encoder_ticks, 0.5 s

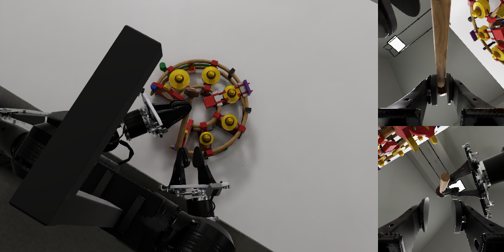R joints -21 42 -54 117 39 -8 32, 168 -29 211, 80 59 4, -51 66 55, 35. L joints -1 -44 58 125 -79 16 -21, 247 32 228, 82 -57 -11, 26 53 -81, 13. Camera 38 -107 1193, 18 11 -98, 53 -85 0
1804,2526,1433,3384,2494,1962,2411,35,2034,1548,2704,3470,1150,2231,1804,13

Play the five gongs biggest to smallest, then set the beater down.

1804,2526,1433,3384,2494,1962,2411,35,2065,1607,2662,3452,1184,2215,1831,0
